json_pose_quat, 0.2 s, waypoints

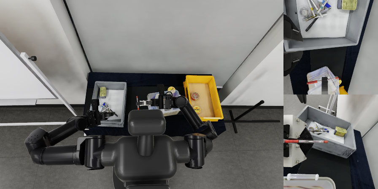R 458 26 202, 27 67 -69, 27 -74 -62, 7. L 370 228 235, 49 -42 -76, -14 -90 41, 24. Camera -124 36 1492, 46 -3 -89, -2 -100 2
{"right": {"position": [0.458, 0.026, 0.202], "rotation": [0.351, -0.916, -0.077, -0.177], "gripper": 0.007}, "left": {"position": [0.370, 0.228, 0.235], "rotation": [0.222, 0.939, -0.014, 0.262], "gripper": 0.024}}

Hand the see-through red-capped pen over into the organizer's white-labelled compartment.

{"right": {"position": [0.480, -0.038, 0.198], "rotation": [0.302, -0.934, -0.082, -0.171], "gripper": 0.000}, "left": {"position": [0.381, 0.235, 0.242], "rotation": [0.194, 0.948, -0.019, 0.250]}}
